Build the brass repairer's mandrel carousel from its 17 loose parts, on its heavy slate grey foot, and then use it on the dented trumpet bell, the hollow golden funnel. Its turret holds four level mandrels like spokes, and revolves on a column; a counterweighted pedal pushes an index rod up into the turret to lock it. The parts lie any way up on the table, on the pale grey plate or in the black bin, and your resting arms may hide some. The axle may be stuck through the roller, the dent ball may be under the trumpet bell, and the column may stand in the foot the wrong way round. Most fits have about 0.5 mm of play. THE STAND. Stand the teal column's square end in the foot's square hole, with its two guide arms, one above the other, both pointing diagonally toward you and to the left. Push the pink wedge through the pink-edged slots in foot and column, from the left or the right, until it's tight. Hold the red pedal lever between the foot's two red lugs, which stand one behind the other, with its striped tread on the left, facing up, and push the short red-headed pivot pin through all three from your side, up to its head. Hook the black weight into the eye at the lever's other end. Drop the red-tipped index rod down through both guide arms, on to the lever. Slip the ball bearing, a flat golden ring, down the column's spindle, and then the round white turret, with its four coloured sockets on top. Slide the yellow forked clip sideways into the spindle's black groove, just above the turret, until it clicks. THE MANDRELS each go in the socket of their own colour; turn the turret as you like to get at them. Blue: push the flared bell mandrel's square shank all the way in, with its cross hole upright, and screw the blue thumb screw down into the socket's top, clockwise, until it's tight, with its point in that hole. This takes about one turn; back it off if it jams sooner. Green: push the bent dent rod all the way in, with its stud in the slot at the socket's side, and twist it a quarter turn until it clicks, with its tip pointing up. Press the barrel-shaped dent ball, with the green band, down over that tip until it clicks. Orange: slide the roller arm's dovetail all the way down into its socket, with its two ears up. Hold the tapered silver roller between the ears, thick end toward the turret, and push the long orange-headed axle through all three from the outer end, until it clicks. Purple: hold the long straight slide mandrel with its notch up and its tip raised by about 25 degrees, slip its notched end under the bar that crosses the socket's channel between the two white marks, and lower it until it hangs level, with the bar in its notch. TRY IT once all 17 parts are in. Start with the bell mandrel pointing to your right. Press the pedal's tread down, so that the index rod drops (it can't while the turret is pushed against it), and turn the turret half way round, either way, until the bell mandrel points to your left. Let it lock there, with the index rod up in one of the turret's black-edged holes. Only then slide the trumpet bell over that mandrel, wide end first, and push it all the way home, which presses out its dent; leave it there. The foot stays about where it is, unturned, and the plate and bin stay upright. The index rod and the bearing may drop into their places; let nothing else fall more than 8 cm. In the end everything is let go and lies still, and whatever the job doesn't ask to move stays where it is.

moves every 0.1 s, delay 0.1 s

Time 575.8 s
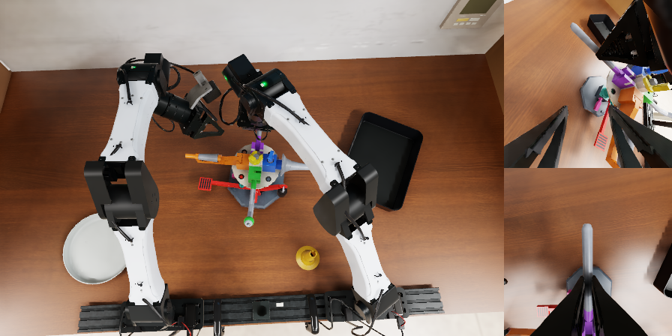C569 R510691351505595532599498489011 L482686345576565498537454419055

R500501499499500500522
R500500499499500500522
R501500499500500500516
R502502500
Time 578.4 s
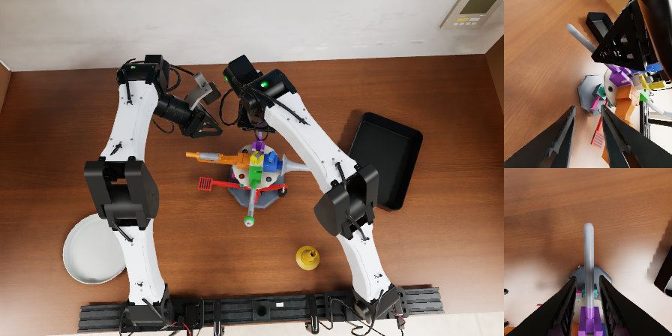C569 R510691350505595531599499489032 L481686342576565494537450422026

R499485484 L435519511501496503483
R498484483499504501500 L433531514499492503500
R493482481500506504500 L437539513495490502500
R490475478500513509500 L459548500484488499500
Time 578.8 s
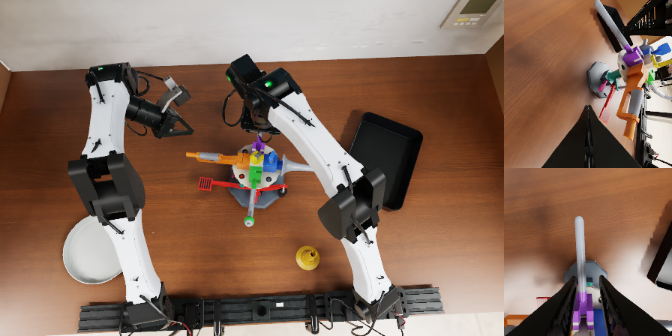C569 R512687346506595530599498487032 L461692344575566497544446428000

R489471476500519513500 L478554488475488495500
R498475479498528517500 L505549475467489494500
R508482483495534519500 L526545468462490493500
R519488482491538519500 L540535465463491493500
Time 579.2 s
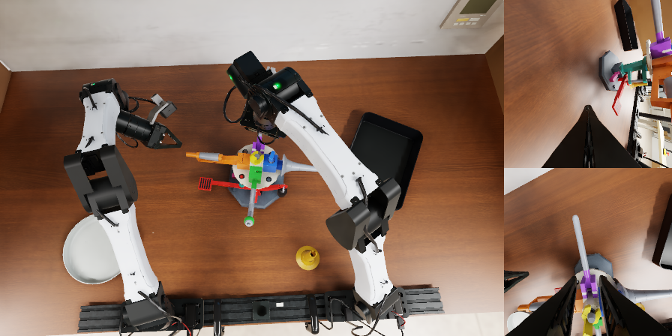C569 R512677341501595531594510468032 L455707340578562490550429450000

R526491482489540519500 L549529466466493494500
R533492479487541519500 L549521471474495496500
R534491475487541519500 L545515476481497498500
R535493471487540518500 L534506483488497499500
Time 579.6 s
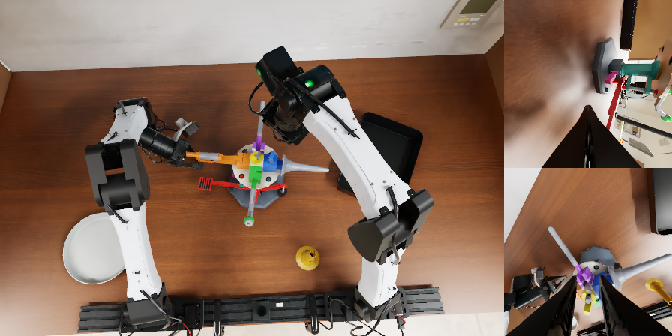C569 R522672335496597525572520433032 L470717330581552474548415478000

R535496470486539518500 L525497490494498499500
R533503470486537517500 L516491496498497499500
R531508472486535516500 L512487499
R525515476487531514500 L510485499501498499500
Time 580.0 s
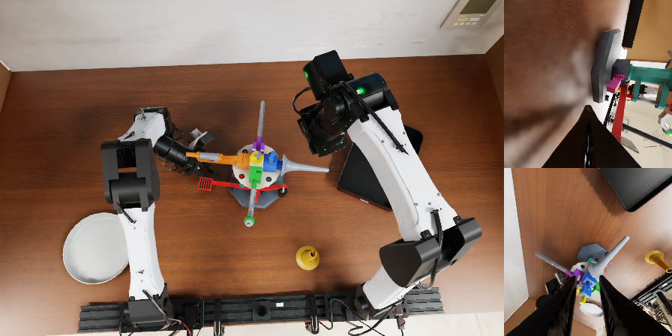C569 R536670326489598518536521409032 L478721326581549469548413487000

R520519482489527513500 L510484499
R513525487491521510500 L507486500
R508529490492516508500 L504487501
R499531490491509506500 L502487501503500499500
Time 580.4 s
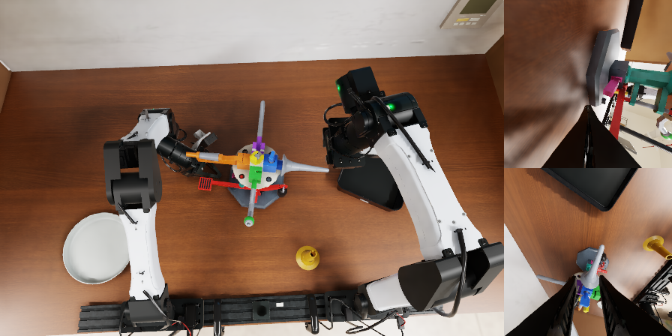C569 R545675321484598515507516402032 L480720325582549469547413488000

R494532488490504504500 L501487501503500499500
R492522491493502503500 L501487502503500499500
R493512494495501502500 L501487502504500499500
R494505497497500502500 L501488502503500499500
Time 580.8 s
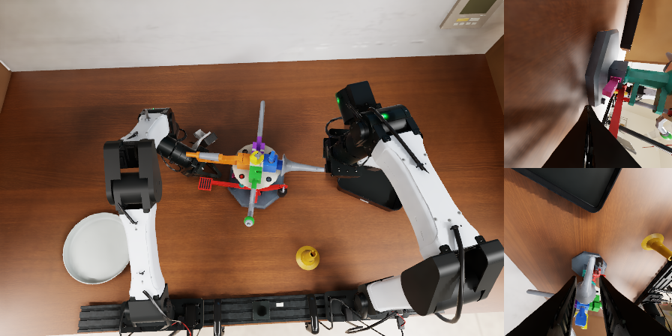C569 R546683319483598510501510401032 L480720326582549470547413488000

R494504498497500502500 L501492500
R494504498497500502500 L501497499
R494504498497500502500 L501501498
R495504499497500502500 L500501498
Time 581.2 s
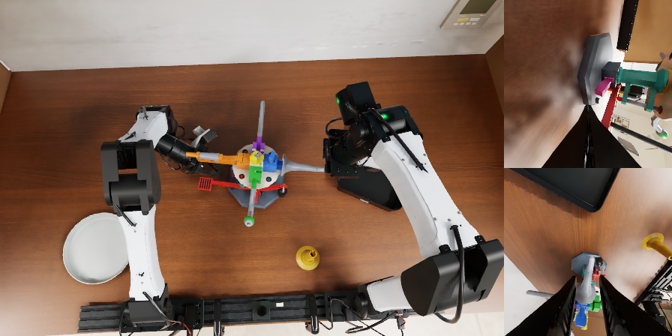C569 R546683318483598510501510400032 L481717326582549471547413486000

R496504499
R497504499
R498504500
R499503500
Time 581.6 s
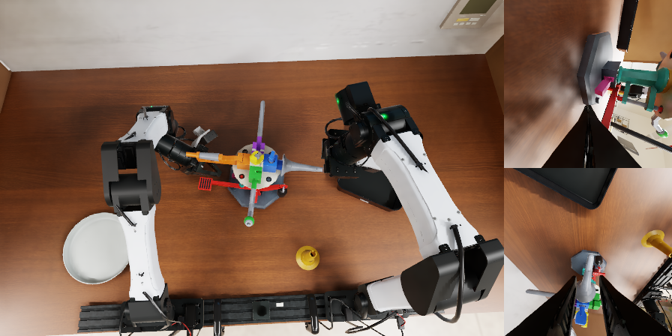C569 R545683318481598509500509400032 L481717326582549471547413486000

R499502500
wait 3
L505501500
L509501499
L513500499
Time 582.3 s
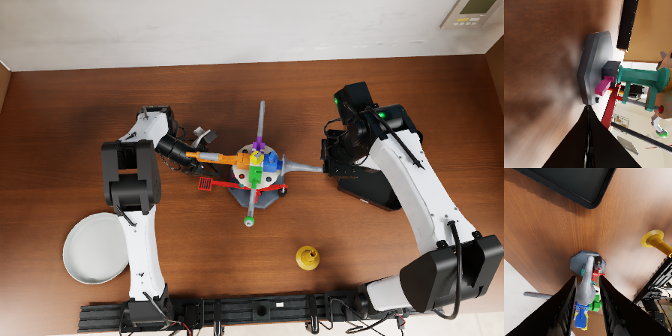C569 R545684318481598507500508400032 L481717325582549470546413486000

L514499500
L512497502
L511496503
L509497503
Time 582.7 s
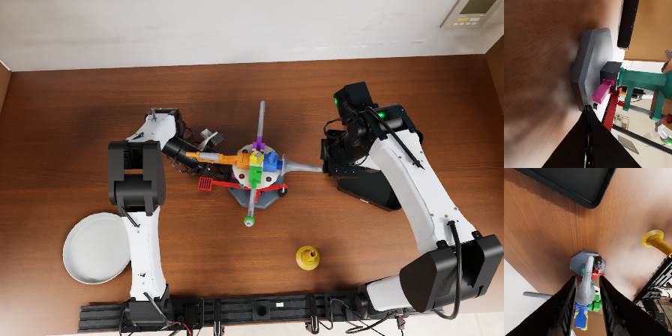C569 R545684318481598507501507400032 L486718324582549469546413485000

L509497502
L508497502
L507497502
L506497503
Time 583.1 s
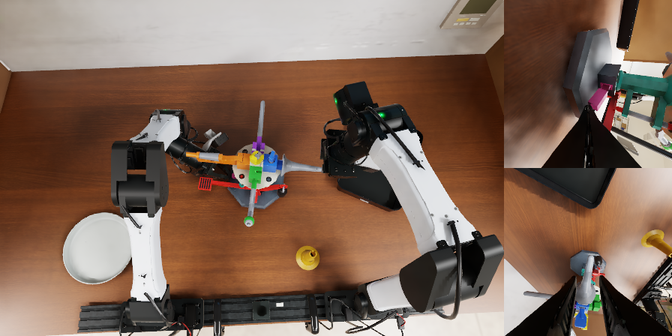C569 R545684318481598507501508400032 L488718324582549469546413486000

L506497503
L506497503
L506497502
L505497503
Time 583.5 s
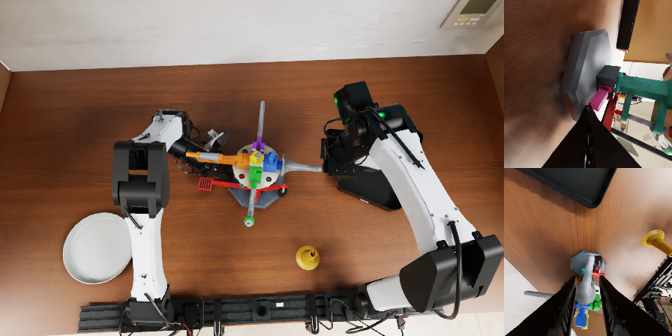C569 R545684319481598508501508400032 L490718324582549469547413486000

L503497503
L503497503
L503497503
L503497503
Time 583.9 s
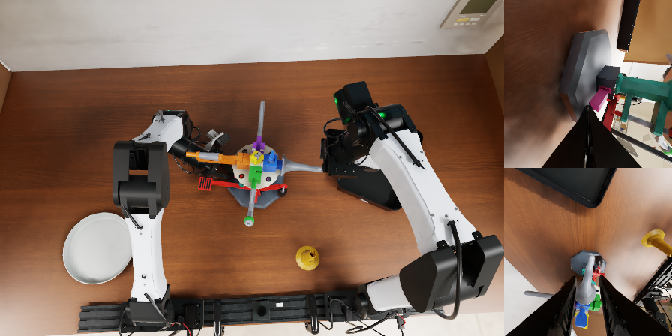C569 R545684319481598508501508400032 L490718324582549469547413487000

L503497503
L503497502
L503497502
L503497501
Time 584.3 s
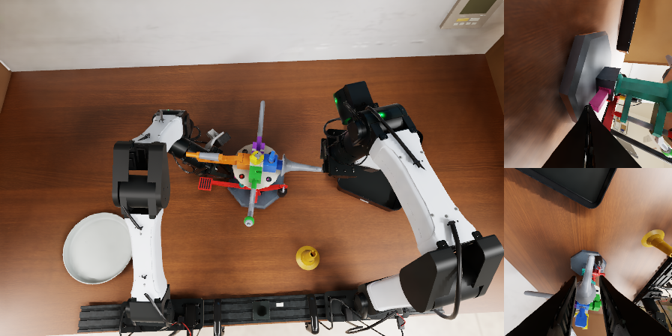C569 R545684319481598508501508400032 L490718324582549470547413487000

L502498501
L502498501
L502498501
L502498501
L502498501
L502498501
L502498501
L502498501
L502498501
L501498501
L502497501
L503497501
L504496500
L505496500
